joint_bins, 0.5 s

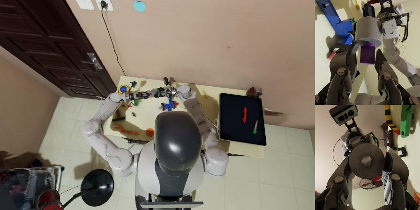R joints -36 -80 52 -60 27 20 58, 518 91 171, 10 98 -19, -19 -17 -97, 52. L joints 15 -40 1 -69 -66 -32 -52, 498 139 172, 19 -97 -15, -21 -19 96, 24. Camera 26 56 1227, 34 1 -94, -1 -100 -1

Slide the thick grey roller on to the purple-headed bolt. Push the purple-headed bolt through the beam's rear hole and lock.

128 128 128 128 128 128 127 136 128 128 128 128 128 128 128 0
